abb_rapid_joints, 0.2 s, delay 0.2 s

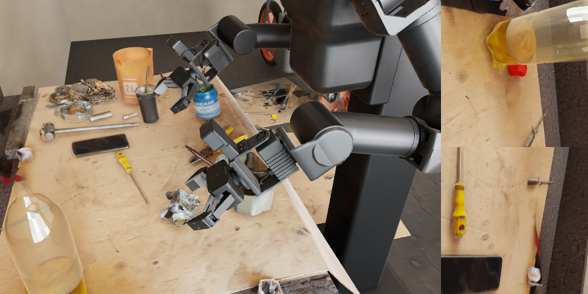R joints 34 -15 0 -136 -7 43 7, 361 -211 152, 80 20 -56, 27 -96 4, 107. L joints 33 10 2 -136 5 45 -5, 370 233 154, 83 -12 -55, -16 -99 -2, 107. Camera 440 823 701, -20 -80 -56, -97 25 -1
T_ROB_R: MoveAbsJ [34.0,-15.2,0.3,-136.4,-6.6,43.3,6.7], vmax, fine, tool0;
T_ROB_R: g_MoveTo 106.6;
T_ROB_L: MoveAbsJ [33.2,9.8,1.9,-136.4,4.7,44.7,-4.8], vmax, fine, tool0;
T_ROB_L: g_MoveTo 106.6;

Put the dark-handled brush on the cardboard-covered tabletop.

T_ROB_R: MoveAbsJ [33.4,-29.2,4.8,-137.1,-3.6,39.6,12.2], vmax, fine, tool0;
T_ROB_R: g_MoveTo 98.4;
